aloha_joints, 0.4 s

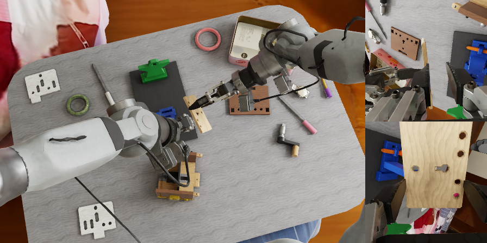R joints -132 -57 51 78 -45 30 53, 486 -78 205, -6 84 -53, -30 49 82, 70. L joints 116 69 -69 -114 -7 -4 18, 430 -41 233, 25 -45 -86, -5 88 -47, 20. Camera 106 63 1254, 31 -9 -95, -26 -97 0
[2.018, 1.200, -1.213, -1.985, -0.122, -0.063, 0.315, 0.20, -2.306, -1.002, 0.898, 1.367, -0.794, 0.529, 0.917, 0.70]

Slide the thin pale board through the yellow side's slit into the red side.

[2.020, 1.200, -1.214, -1.982, -0.120, -0.061, 0.312, 0.20, -2.330, -1.049, 0.875, 1.325, -0.725, 0.528, 0.956, 0.28]
